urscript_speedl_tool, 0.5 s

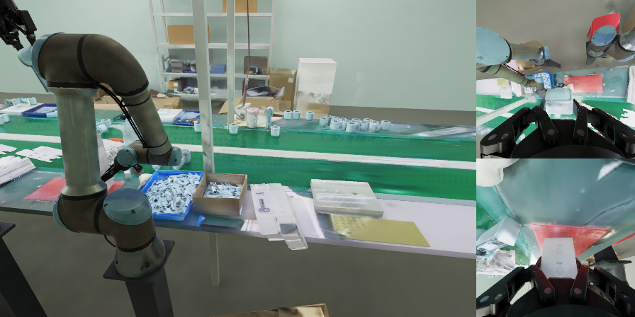R -596 613 971, -81 59 4, -5 0 -100, 69. L -688 86 920, 36 93 -9, -90 37 21, 61. Camera 678, 0 47 88, 100 0 0

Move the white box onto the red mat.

speedl(in_tool([0.007, 0.000, 0.004, 0.00, 0.00, 0.00]), a=5) # right
rq_move(115) # right
speedl(in_tool([0.000, 0.000, 0.000, 0.00, 0.00, 0.00]), a=5) # left
rq_move(140) # left
